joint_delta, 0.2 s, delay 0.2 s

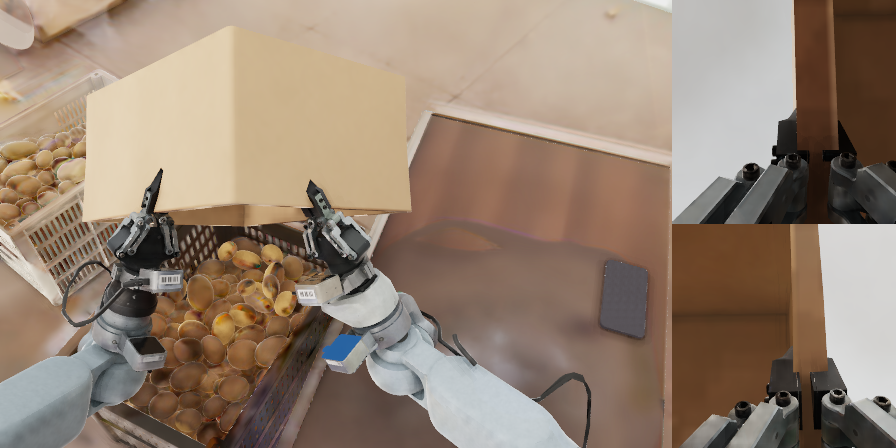R joints -17 64 -36 71 -39 10 67, 600 -16 408, 39 42 82, -51 -65 57, 6. L joints 2 -53 65 -62 15 -26 -86, 643 155 382, 45 -35 82, 39 -75 -53, 5. Camera 68 -26 926, 66 -4 -75, -6 -100 0

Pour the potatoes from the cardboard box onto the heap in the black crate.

R482516510486462500527494 L548488432530563482490495
